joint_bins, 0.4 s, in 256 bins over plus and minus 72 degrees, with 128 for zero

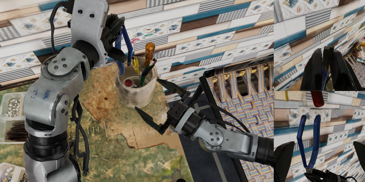R joints -62 -72 63 -29 -112 10 24, 336 -37 244, 78 62 -9, -63 78 -6, 81. L joints -119 34 -28 45 -62 66 -10, 438 8 416, 72 -63 -30, -64 -77 7, 10. Camera 129 43 828, 36 -8 -93, -23 -97 0

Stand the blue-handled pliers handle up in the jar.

95 151 168 150 136 150 145 254 139 139 130 115 122 129 110 0
